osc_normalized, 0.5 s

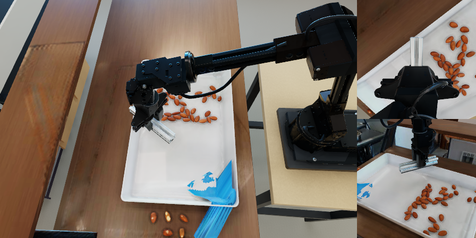R 390 19 80, 5 1 -100, -60 -80 -4, 20. Camera 320 241 541, 2 -44 -90, -100 -4 0

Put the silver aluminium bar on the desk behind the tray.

[0.185, 0.018, 0.003, 0.017, -0.024, -0.552, 0.71]
